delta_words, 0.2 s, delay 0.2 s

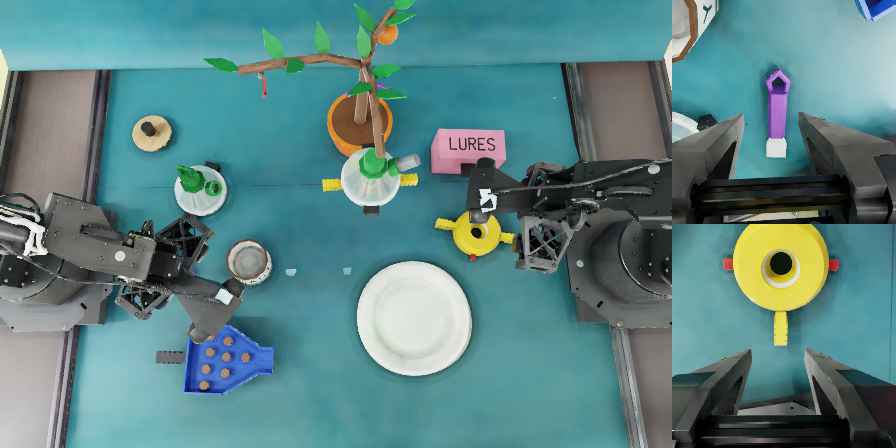R 290 722 184, 0 100 0, 21 0 98, 39. L -237 727 128, -7 99 12, -59 5 -80, 39. Camera 796, 0 97 26, 100 0 0

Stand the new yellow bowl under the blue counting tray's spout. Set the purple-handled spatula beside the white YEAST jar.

R left 3 up 3 away 1 cw 1 close 1 L left 15 down 2 away 5 tipaway 2 cw 3 tipleft 8 close 3
